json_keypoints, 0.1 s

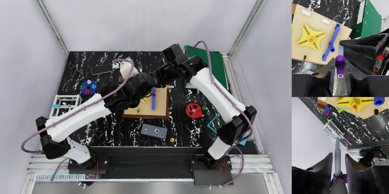R 302 -3 299, 36 50 -79, -66 -46 -59, 23. L 265 25 330, 86 -11 -49, 16 -86 48, 17. Camera -178 10 968, 51 1 -86, 0 -100 -1
{"right": {"points": [258.8, -63.0, 394.1, 316.5, 6.6, 312.4, 287.8, -13.4, 286.6]}, "left": {"points": [161.1, 38.3, 388.5, 267.8, 8.3, 338.8, 262.0, 40.7, 320.9]}}

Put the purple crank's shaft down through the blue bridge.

{"right": {"points": [254.8, -86.8, 414.9, 313.6, -17.0, 334.0, 285.1, -37.1, 307.7]}, "left": {"points": [161.1, 38.3, 388.5, 266.5, 15.9, 334.6, 263.3, 33.1, 325.0]}}
